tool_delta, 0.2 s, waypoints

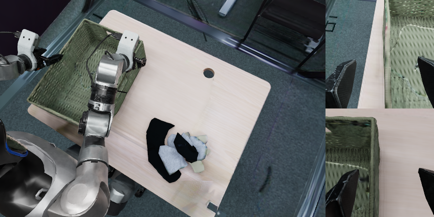R -97 618 403, 26 73 63, 92 1 -39, 64. L -392 618 420, 31 63 71, 92 -1 -40, 63. Camera 762, 0 94 33, 100 0 0

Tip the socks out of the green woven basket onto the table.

R518505488500506499501 L518500487500511500501
